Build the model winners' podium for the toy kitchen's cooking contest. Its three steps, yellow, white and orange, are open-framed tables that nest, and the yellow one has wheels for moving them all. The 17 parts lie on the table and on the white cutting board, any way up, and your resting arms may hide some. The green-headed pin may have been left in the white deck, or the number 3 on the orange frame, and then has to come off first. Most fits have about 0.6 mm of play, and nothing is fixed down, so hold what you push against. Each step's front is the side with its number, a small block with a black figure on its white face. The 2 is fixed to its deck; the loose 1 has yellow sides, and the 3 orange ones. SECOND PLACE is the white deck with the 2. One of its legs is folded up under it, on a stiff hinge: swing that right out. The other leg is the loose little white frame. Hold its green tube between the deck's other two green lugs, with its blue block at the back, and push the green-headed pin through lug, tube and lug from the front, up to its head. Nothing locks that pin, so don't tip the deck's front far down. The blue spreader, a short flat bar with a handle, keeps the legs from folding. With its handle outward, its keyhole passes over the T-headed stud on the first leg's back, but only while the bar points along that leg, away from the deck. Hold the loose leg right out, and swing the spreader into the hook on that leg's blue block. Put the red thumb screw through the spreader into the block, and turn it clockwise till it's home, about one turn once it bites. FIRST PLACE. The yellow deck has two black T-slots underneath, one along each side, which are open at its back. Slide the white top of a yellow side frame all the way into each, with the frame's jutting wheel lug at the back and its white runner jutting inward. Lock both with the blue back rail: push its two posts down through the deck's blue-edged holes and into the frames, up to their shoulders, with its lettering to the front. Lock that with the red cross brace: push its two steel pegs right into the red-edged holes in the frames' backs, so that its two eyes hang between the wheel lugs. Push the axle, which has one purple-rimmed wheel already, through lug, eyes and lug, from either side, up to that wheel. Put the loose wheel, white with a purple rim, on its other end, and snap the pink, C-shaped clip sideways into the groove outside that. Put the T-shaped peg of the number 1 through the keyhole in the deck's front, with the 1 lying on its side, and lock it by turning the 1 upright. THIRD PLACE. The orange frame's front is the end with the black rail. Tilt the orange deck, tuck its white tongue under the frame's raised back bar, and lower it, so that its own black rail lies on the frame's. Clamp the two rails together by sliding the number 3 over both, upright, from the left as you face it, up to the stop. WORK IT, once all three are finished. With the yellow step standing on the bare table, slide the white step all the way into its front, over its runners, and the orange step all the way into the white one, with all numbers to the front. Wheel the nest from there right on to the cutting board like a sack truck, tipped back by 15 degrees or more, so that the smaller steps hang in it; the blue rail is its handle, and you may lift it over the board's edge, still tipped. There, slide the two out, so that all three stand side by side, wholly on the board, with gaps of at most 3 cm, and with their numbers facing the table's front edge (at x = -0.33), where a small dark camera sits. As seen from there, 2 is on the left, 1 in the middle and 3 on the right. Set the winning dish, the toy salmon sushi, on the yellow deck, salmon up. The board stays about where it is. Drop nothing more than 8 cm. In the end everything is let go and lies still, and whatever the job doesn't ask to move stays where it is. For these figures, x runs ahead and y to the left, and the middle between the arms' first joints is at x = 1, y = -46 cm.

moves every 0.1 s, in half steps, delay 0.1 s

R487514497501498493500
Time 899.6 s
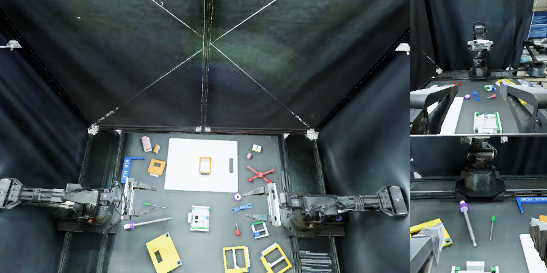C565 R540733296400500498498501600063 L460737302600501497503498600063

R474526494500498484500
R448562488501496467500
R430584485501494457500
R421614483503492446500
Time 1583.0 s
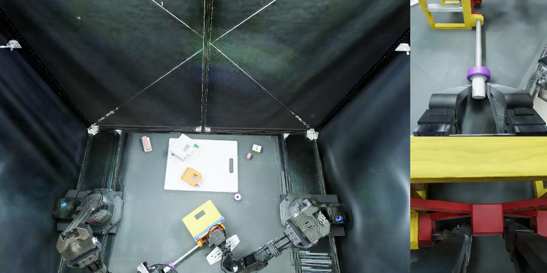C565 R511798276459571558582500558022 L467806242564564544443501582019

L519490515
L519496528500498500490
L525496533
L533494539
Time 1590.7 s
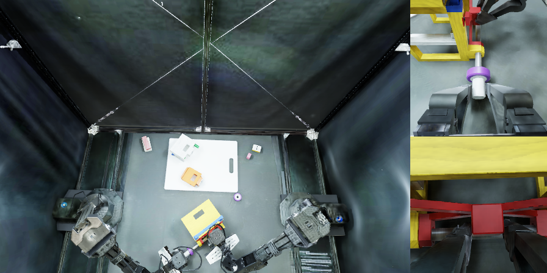C565 R511798276458570557581500558022 L487806257563565543443501582019

R503498513 L525500520
R503498513 L526498521
R501498514 L523500519
R503498513 L523500519
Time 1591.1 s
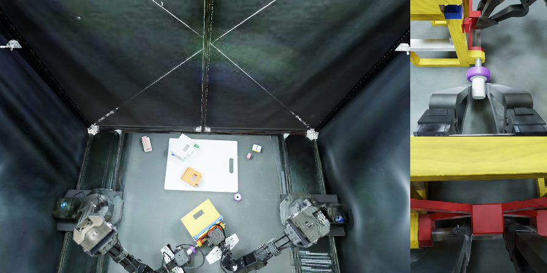C565 R511798276458571557581500559022 L490806259563565543442501582019

R503498513 L528498523
R504498514 L526498521
R503498513 L523498519
R503498513 L522500518
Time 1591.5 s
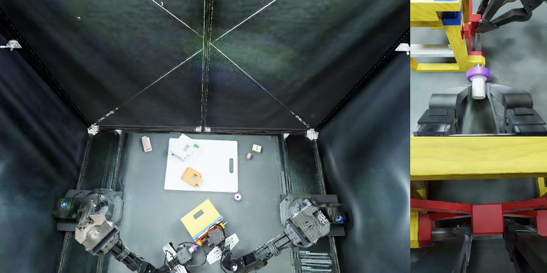C565 R510798276458571557581500559022 L492806261563565543442501582019

R504500514 L520498516
R504498514 L517500514
R503498513 L514498511
R502500510 L510500510
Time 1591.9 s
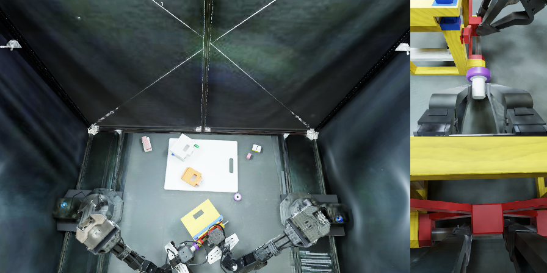C565 R510798276458571557581500559022 L494806262563565543442501582019

R502502507 L508498506
R502500507 L507500508
R501500506 L508500509
R502500507 L507500508
R502500507 L507500508
R502500507 L508498506
R502500507 L508498506
R501500506 L508500506
R501500506 L507500508
R501500506 L507498508
R501498506 L506498505
R502500507 L506498505
R502500504 L508498506
R502500504 L507498508
R502500504 L507500508
R502500504 L507498508
R501500506 L505500507
R502500507 L507498508
R502500507 L511498509
R502502507 L513498513
R502500504 L516498513
R502502507 L516498513
R503502505 L514500511
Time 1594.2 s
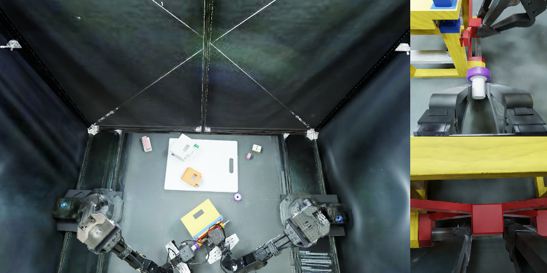C565 R511798276458571557581500559022 L494806262563565543442501582019

R499500504 L514498511
R501500506 L514498511
R501500506 L514498511
L512498510
R499498504 L508498509
R499500504 L509498508
R499500504 L509498508
R499498504 L509498508
R499498504 L510500510
R499498504 L511496509
R501500506 L509498508
R501500506 L509498508
R499498504 L509498508
L509498508
R499500504 L509498508
R501500506 L508498509
R499500504 L509498508
R499498504 L509498508
R501500508500500500514 L510498510
R504498511500502500514 L510500513
R504498511500500500511 L502498510
R506498512 L488496498500502500490
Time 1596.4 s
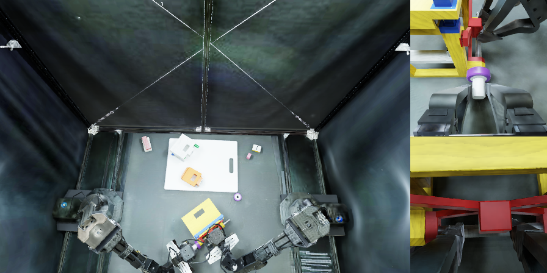C565 R510798276458571557581500559033 L495806263563565544442501581019

R506496505 L487496497
R508492499501500498500 L485498496
R506480489500500500500 L487496494
R504468480499500504500 L486496491
